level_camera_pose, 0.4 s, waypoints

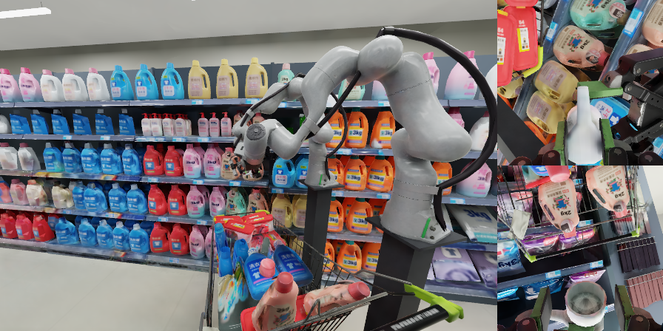R 24 261 900, 27 47 -84, 96 -19 20, 61. L 24 243 876, -1 65 76, -38 -70 60, 31. Camera 1394, 0 23 97, 100 0 0
R506565475527547416596481520061 L506561469499565576462430560031

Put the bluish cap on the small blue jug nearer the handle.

R505562481528548417596483522061 L506558464499567574460432561000
